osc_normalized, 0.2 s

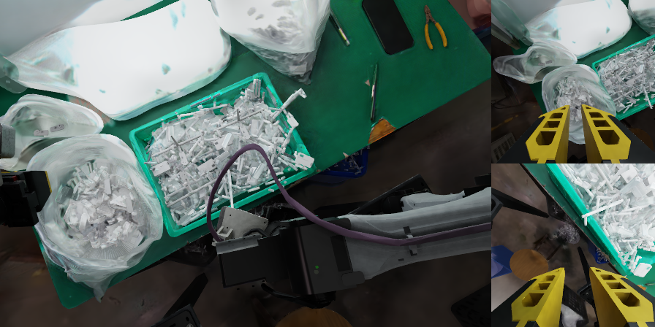R 107 -23 162, 14 7 -99, 75 -66 6, 34. L 355 257 278, 43 -22 -88, -45 -90 1, 15. Camera 152 0 749, 15 -8 -99, -48 -88 0

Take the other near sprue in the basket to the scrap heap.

[0.139, 0.114, -0.005, 0.000, -0.002, 0.017, 0.28, 0.000, 0.000, 0.000, 0.000, 0.000, 0.000, 0.67]
